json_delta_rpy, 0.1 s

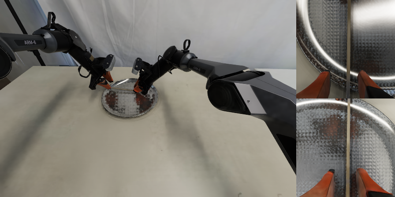R 499 46 32, 9 66 -74, 100 -7 5, 26. L 514 176 44, 17 -36 -92, -97 12 -23, 30. Camera 67 -8 392, 71 0 -71, 1 -100 1

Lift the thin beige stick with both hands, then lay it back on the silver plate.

{"right": {"position": {"x": -0.4, "y": 0.0, "z": -3.2}, "rotation": {"roll": 0.0, "pitch": 0.1, "yaw": 0.2}, "grip": 0.26}, "left": {"position": {"x": -0.2, "y": -0.4, "z": -2.9}}}
